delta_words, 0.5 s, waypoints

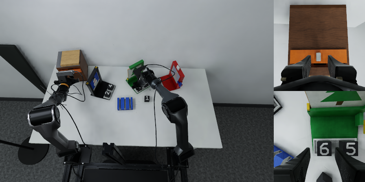R 24 926 539, -20 94 27, 82 2 57, 48. L -433 849 566, -13 42 90, -99 -1 -13, 34. Camera 1001, 1 88 47, 100 -1 0

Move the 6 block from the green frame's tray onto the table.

R right 1 down 5 away 3 tipaway 1 cw 1 open 1 L right 0 tipaway 0 open 1
